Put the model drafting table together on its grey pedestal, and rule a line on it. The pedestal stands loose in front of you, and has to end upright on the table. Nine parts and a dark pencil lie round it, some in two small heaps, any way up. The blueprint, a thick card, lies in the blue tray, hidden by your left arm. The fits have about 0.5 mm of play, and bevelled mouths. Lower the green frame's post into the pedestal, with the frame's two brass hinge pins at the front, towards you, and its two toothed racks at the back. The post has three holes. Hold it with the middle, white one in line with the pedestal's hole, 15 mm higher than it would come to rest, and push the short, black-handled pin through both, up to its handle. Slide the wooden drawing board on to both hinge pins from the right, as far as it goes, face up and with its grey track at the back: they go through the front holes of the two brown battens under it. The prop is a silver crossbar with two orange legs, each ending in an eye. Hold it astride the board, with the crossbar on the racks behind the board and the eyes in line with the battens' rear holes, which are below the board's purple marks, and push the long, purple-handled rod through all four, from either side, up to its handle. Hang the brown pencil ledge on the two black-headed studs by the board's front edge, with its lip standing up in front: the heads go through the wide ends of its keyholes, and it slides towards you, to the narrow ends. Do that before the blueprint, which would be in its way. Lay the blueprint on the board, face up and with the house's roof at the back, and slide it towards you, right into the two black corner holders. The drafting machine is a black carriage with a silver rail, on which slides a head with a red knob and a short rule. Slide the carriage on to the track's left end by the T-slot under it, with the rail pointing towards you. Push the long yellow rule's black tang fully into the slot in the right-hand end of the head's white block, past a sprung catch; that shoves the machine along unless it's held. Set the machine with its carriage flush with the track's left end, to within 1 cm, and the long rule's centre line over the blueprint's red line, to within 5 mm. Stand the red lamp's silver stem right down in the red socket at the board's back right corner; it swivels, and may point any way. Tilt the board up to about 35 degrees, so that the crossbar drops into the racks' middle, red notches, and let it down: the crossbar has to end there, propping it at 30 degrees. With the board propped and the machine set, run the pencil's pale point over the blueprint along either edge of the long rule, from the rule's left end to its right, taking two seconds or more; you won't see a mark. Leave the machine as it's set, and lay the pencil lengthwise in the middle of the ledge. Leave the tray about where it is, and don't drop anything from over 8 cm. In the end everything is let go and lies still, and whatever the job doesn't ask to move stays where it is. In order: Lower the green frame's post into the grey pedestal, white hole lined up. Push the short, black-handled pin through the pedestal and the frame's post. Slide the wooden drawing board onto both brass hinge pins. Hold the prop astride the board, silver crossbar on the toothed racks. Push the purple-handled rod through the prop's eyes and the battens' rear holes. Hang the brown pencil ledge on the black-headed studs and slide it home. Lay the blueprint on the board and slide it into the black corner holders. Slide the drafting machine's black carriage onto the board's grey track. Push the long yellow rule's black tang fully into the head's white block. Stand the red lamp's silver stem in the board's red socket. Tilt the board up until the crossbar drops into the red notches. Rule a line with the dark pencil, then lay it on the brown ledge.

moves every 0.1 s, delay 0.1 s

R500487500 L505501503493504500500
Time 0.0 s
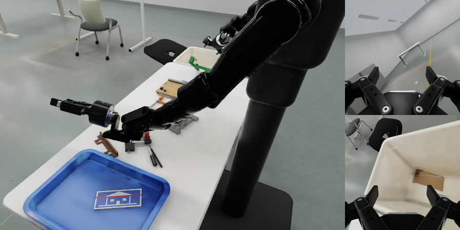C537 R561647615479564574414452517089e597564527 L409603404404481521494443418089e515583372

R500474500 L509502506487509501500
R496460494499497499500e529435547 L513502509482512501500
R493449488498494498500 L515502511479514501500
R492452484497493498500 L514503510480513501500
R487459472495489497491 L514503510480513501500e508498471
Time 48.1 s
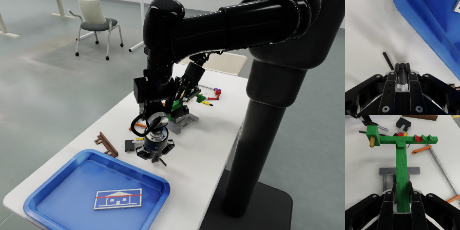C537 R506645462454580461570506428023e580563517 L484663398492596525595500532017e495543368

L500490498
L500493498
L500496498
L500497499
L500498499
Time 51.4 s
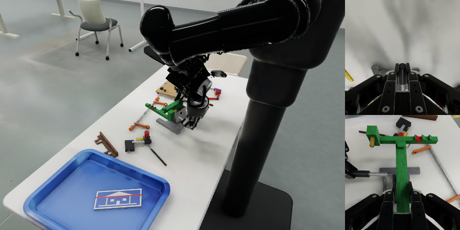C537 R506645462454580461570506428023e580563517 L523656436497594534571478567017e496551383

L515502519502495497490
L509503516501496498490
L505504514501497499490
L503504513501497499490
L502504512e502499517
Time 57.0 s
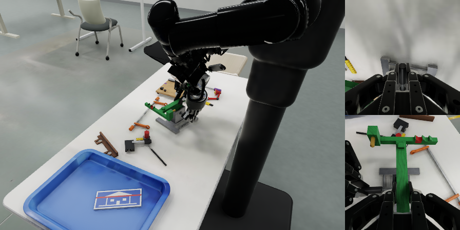C537 R506645463451579463568507427024e581564517 L521657448497593535568476569018e497550394

R501499500500500500510 L500500500500500500507
R501499497
R501500498
hold
hold
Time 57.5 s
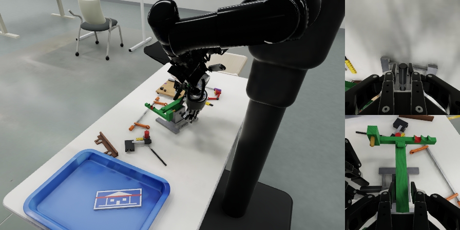C537 R506645463451579463568508427034e581563518 L521657448497593535568476569026e497550394

R505493502 L505500495
R508488505 L509500492
R510485507 L511500490
R510484508 L512501488
R509484508 L512501487
R507484508 L511501488
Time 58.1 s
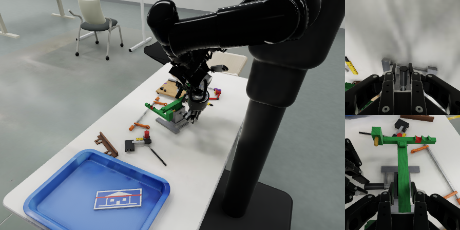C537 R509642464452579462568507427034e583562521 L524657446497593536568475569026e497551394

R506486508 L510501489
R505488507 L509501490
R504489506 L508501491
R503490505 L507501492
R502493504 L505501494
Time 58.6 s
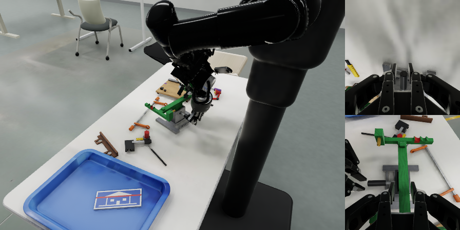C537 R511639465452579462568507427034e585561523 L526657444497593536568475569026e497551393

R501495504 L504501495
R500496503 L502501496
R499497502 L502501497
R499498502 L500501497500500500481
R499498502 L499500497500500500481
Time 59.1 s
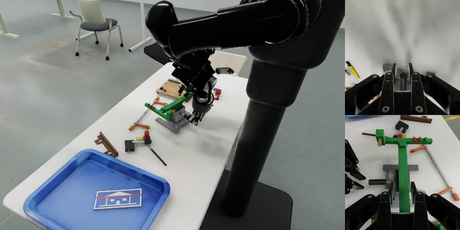C537 R511638466452579462568507427034e586560524 L527657443497593536568475569011e497551393

R499499502 L498500499500500500484e500496503
L498500500500500500494e500496504
L498500501
L498499502
L498499502
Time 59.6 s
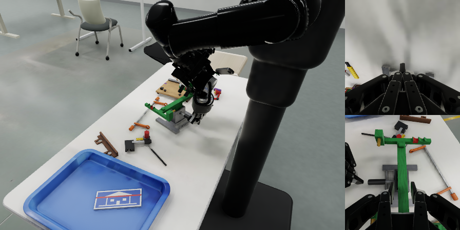C537 R511637466451579463568507427034e586560524 L527657442497593536568475569000e497551393

L498499502
L498499502
L498500502
L498500502
hold
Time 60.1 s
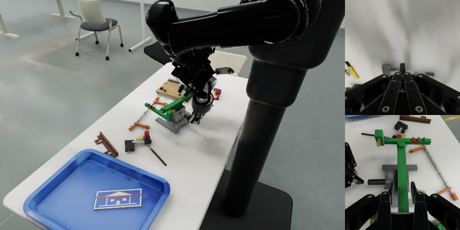C537 R511637467451579463568507427034e586560524 L526657443497593536568475569000e497550394

hold
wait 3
L500500501
L498500503
L498500503
L496500505
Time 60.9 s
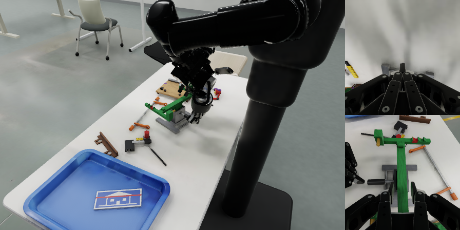C537 R511637467451579463568507427034e586560524 L526657443497593536568476569000e497550394

L495499505
L496499505
L495499506
L495499506
L495500506
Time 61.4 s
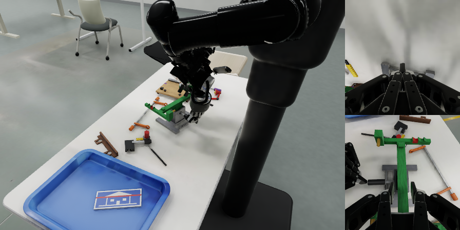C537 R511637467451579463568507427034e586560524 L524657444497593535568476569000e497550394

L495500506
L494500507
L494499506
L493499507
L493499507
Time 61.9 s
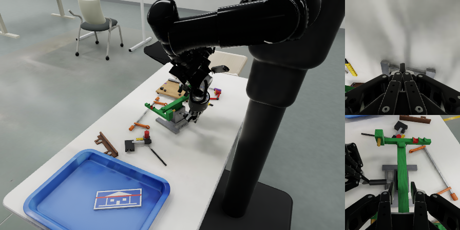C537 R511637467451579463568507427034e586560524 L523657445498594535568476569000e497550395

L494499507
L494499507
L494499507
L494499506
L494499507
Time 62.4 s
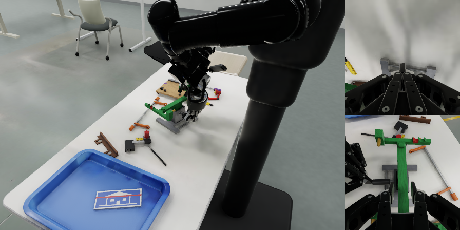C537 R511637467451579463568507427034e586560524 L522657447498594535568476569000e497550395

L493499507
L494499507
L495499506
L496499504e500502497
L497499503e499502496
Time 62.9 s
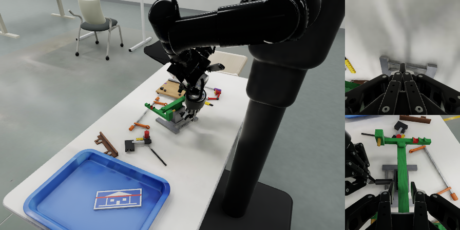C537 R511637467451579463568507427034e586560524 L520657448498593535568476569000e497550395

L498499502
hold
hold
hold
hold
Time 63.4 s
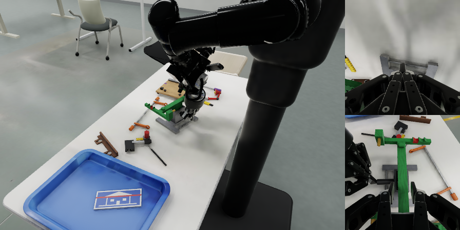C537 R511637467451579463568507427034e586560524 L520657449497593536568475569000e497550395

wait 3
L500500501
L499500502
L497500503
L496500504
L497500504
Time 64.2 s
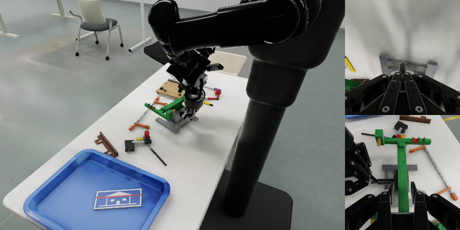C537 R511637466451579463568507427034e586560524 L520657449497593535568476569000e497550395

L497499504
L498499504
L498499504
L498499504
L500500500
hold
L501500499
L501499498
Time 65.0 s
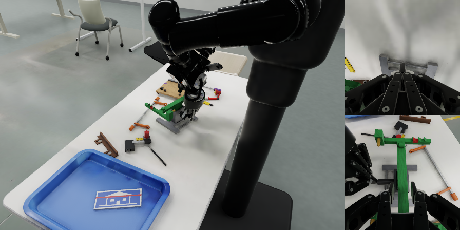C537 R511637466451579463568507427034e586560524 L520657449498594535568476569000e497550395

L502500497
L502500496
L502500496
L502500496
L502501497
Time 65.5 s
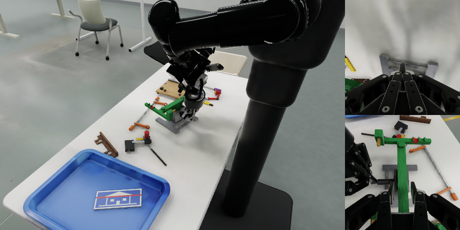C537 R511637466451579463568507427034e586560524 L520657449497593536568475569000e497550394

L502501497
L502501497
R501492507498505496500 L508497489
R503484514496510492500 L515493481
R504481521496515490500 L507480481499498501500
R503480527496518489500 L497468485500497502500
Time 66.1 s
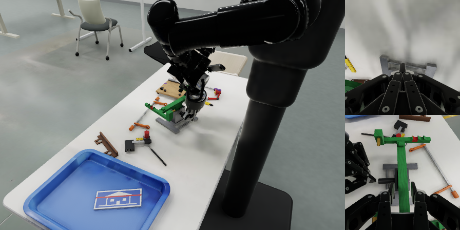C537 R512636468453580463565503424034e587559525 L522656446497593536568475570000e497549393

R502481527496518490500 L488461490501496503500
R503485530497519490500 L480455493502495504500
R503488531497519490500 L474451497502495504500e494453488
R504491533498520490500 L470448498503494505500e496448488
R504494526498516492500 L475458499502496504500
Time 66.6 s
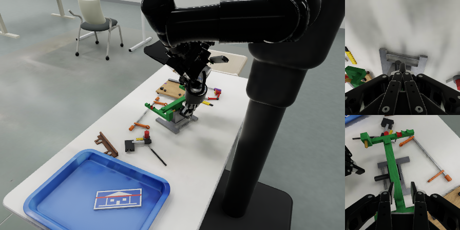C537 R513632477455584470548494412034e589558528 L516643444491593537565477572000e495539389

R504496527499516492500 L473458498502495505500
R505498529499516492500e505495506 L470457499502495505500
R505500533499518492500e505493507 L466453499503494506500
R504500527499515494500 L472462499502495504500
R503501529500516494500 L469462500503494505500e506462488
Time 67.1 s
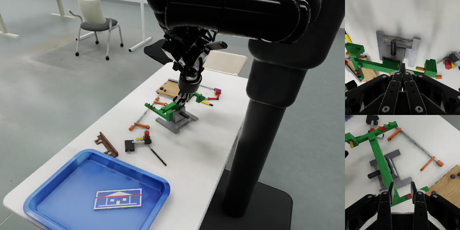C537 R514632484458587476533490406034e591557529 L507632443485591538562479575000e495527385

R503502532501516494500 L466461500503494505500e507462487
R503503536501518493500 L460458500503493506500
R503503530501515494500 L468466499503494505500
R504506532501516494506e502494504 L463468499503494506500
R506508534501517494506e502493505 L459470499503493507500
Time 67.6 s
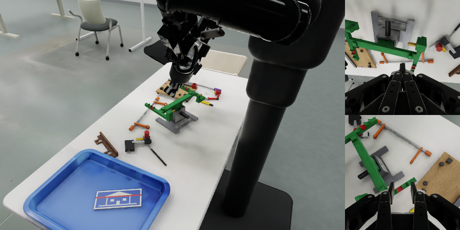C537 R515632492459590482520489403036e592556530 L498623443478589539559480578000e496519381

R507509538502519493500 L452469498504492508500
R504506531502515495500 L460475499503493506500
R505508535502517495500 L455479498503492507500e506485493
R507510538502519494500 L451483498504491508500e504489495
R507511539502519494500e500494503 L450486498504491508500
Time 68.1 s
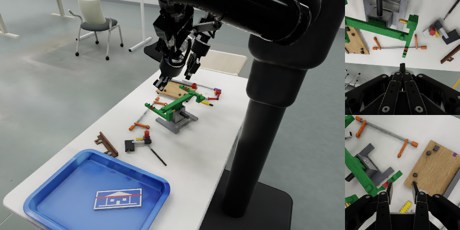C537 R517635502463592490502490401039e593555531 L485616442468586540554482582000e497514377

R510515545503522493500e501495503 L449492498504491508500
R513518550503525493500 L449498499504491508500
R510515543503521494500 L459501499503493506500
R512517546504523494500 L471502499502495504500
R515520548504524493500 L482502499501497503500
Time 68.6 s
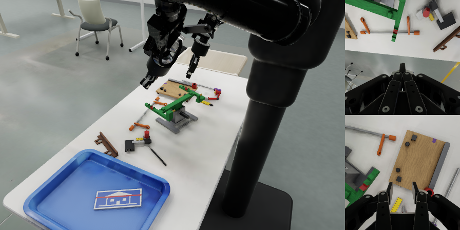C537 R520639512467594499483493402039e593555532 L473615442460583540549482585000e498514377

R514518541504521494500e496494501 L489502500
R514521538503521495500e494495500 L493501500
R512521534503519495500 L496501501
R509519533503517496500 L498501501
R508518529503515497500
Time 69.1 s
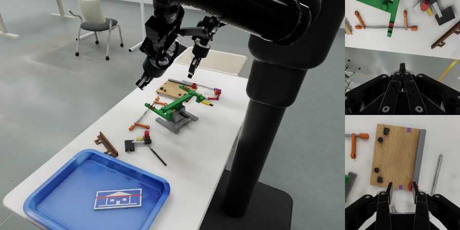C537 R524646524474596508462498408039e592555531 L471615442458582540548483586000e497515377

R505517523502511498500
R502516517502508499500e489497495
R500516511501506499500e487496495
R499514508501504499500
R496511506
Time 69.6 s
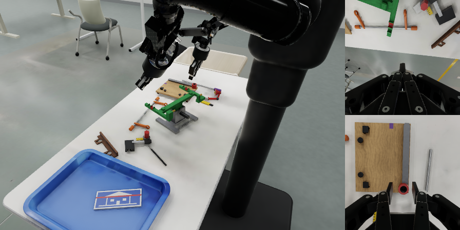C537 R526650528477597512455500411039e591555530 L470615442458581540548483586000e497515378

R496509505
R496508504
R495508504
R495507503e490495496
R496504502e491495497
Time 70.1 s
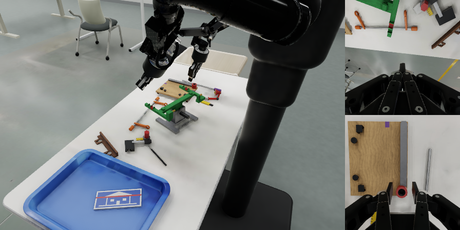C537 R526654529477597512454501411039e588555529 L471615442458582540548483586000e497515378

R496502502
R496500501
R497499501
R497499501
R497499501
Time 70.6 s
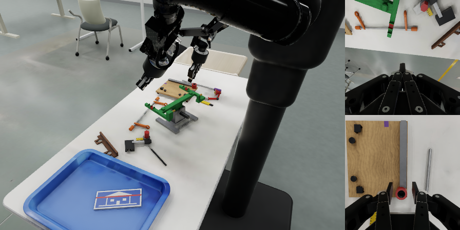C537 R525654529477597513453501411039e587554528 L471615442458582540548483586000e497515378

R498499501
hold
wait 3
R498507500
R497515501
R496522502
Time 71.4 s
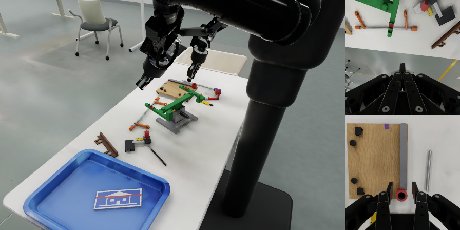C537 R523655530476596513453500412039e585555527 L471615442458582540548483586000e497515378

R497529502
R498526502
R500522502
R501516501
R502512501
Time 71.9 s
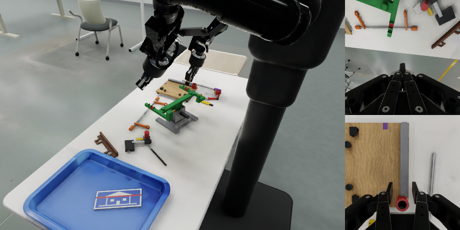C537 R522661531476596513453500412039e583558524 L471615442458582540548483586000e497515378

R503509500500500500461
R503507500500500500461
R503505499500500500475
R503504499499500500486
R503504499499500499485
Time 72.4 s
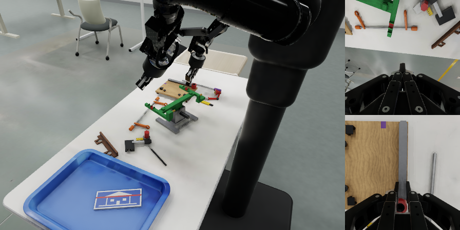C537 R522661531476596513453500412016e583559523 L471615442458582540548483586000e497515378

R503504499499500499485
R504503498
R504501498
R504495498
R504489498
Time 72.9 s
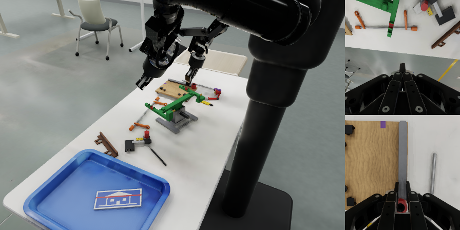C537 R522661531476596513453500412016e583558523 L471615442458582540548483586000e497515378

R503481499
R501475501e502477516
R500478501e501480513
R501484501
R501490502
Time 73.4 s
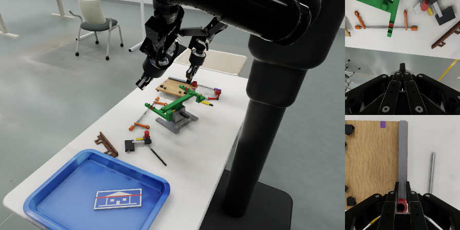C537 R522657530476596512453499412016e583555526 L471615442458582540548483586000e497515378

R501493502
R501496502
R501497502
hold
hold
